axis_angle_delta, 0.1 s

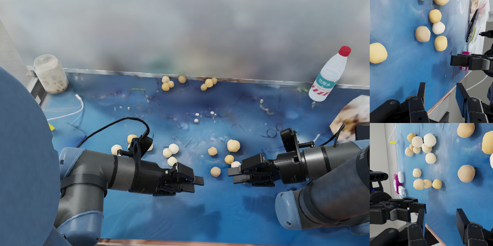R 319 -144 84, 3 89 -46, -1 -46 -89, 40. L 290 -41 83, 11 -88 -46, 6 -45 89, 39. Camera 4 3 711, 61 -2 -79, 3 -100 4

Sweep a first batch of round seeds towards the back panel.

right position: -0.8 -0.1 -1.1; rotation: 0.05 0.46 0.89 0.8; gripper: 3.9
left position: -1.0 -0.3 -0.9; rotation: -0.01 0.00 -1.00 1.2; gripper: 4.0
